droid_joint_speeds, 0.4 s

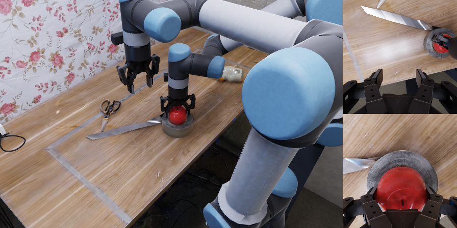R joints -157 -71 110 -129 -90 65, 452 84 70, 0 0 -100, -68 -74 0, 68. L joints -195 -95 101 -95 -90 1, 470 261 303, 0 0 -100, -28 -96 0, 56. Camera -64 775 824, 47 -59 -66, -78 -63 1

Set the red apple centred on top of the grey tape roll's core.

[0.00, 0.00, 0.00, 0.00, 0.00, 0.00, 0.67, 0.00, 0.00, 0.00, 0.00, 0.00, 0.00, 0.34]
